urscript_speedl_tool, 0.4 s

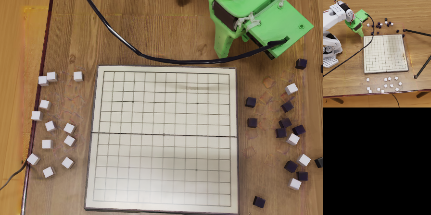R 76 358 171, 11 98 -14, 79 0 61, 30. Camera 417, -4 97 24, 100 4 0

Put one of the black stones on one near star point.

speedl(in_tool([-0.088, 0.074, 0.016, -0.07, 0.14, -0.52]), a=5)
rq_move(211)
